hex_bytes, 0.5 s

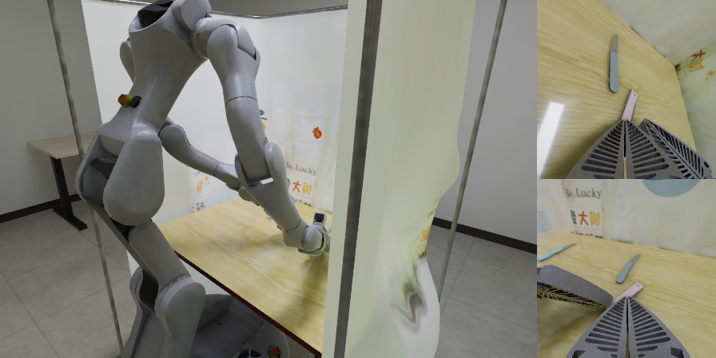R 212 669 1111, 26 52 81, 95 0 -30, 0. L 180 679 1138, 74 67 -3, 56 -64 -52, 0. Camera 702, 0 34 94, 100 0 0

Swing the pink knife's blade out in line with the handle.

8248308C8800800800FFF8057FF7FC800800800FFF
